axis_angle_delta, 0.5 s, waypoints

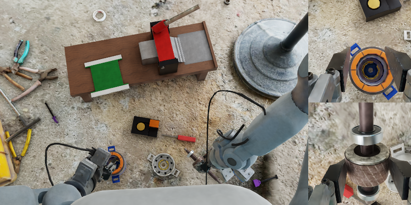R 212 -162 77, 1 25 -97, -65 74 18, 47. L 245 146 178, 51 -28 -82, -53 -85 -4, 41. Camera 104 7 1197, 29 -2 -96, -5 -100 0

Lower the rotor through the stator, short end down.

right position: 6.2 9.6 4.4; rotation: 0.19 0.47 -0.86 33.5; gripper: 0.4
left position: 1.4 0.0 5.8; rotation: -0.33 -0.86 -0.39 32.1; gripper: 4.0
